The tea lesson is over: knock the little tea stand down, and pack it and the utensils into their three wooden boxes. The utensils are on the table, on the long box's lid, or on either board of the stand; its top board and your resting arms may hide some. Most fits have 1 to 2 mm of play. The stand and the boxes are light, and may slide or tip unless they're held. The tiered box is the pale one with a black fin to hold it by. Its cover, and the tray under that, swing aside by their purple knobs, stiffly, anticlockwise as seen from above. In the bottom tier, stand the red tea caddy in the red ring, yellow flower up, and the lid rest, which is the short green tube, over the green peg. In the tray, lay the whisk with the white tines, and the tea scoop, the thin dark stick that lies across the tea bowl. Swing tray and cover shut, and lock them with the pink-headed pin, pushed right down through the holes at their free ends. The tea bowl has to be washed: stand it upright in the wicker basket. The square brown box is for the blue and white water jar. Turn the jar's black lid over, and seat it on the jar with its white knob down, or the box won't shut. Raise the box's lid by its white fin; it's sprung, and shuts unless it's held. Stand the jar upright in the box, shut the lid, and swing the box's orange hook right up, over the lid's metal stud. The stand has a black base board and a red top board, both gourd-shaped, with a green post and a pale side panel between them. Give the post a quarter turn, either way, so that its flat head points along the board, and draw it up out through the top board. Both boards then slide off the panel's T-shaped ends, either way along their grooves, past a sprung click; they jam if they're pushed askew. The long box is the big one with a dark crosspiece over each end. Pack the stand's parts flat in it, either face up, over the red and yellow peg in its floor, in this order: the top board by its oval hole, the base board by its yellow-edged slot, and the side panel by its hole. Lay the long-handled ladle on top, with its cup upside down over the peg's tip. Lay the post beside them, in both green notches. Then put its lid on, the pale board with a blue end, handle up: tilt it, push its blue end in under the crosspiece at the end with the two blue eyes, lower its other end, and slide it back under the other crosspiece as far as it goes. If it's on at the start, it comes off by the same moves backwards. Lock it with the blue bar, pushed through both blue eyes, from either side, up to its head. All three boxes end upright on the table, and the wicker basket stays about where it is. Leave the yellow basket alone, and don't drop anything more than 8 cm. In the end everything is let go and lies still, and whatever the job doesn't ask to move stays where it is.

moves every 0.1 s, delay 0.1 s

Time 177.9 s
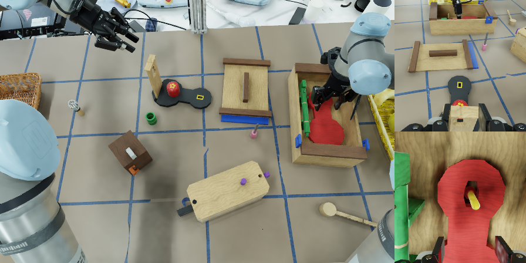C566 R599693356504599485600497502061 L446643385575565484480498402036

hold
L501502499
L503503496499499501500
L506506492499499502500
L511509486498498504500
L516513479498498506500
L520516471498497507500
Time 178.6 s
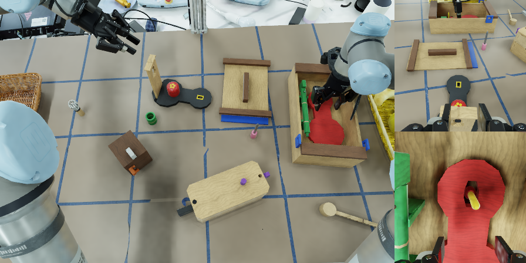C566 R599693356504599485600497502061 L447645383574565484481497402036

L524520463498496509500
L527524455498495510500
L530528447498494511500
L532531439498492512500
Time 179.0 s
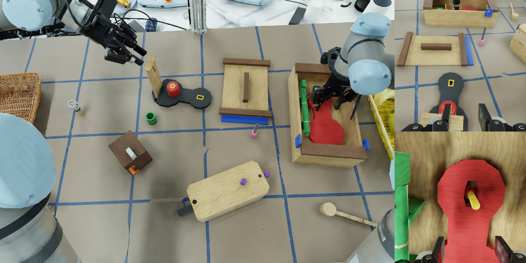C566 R599693356504599485600497502061 L453649375570570485485494401036

L533534430498491512500
L533537422498490512500
L532540415499489512500
L531542408500488512500
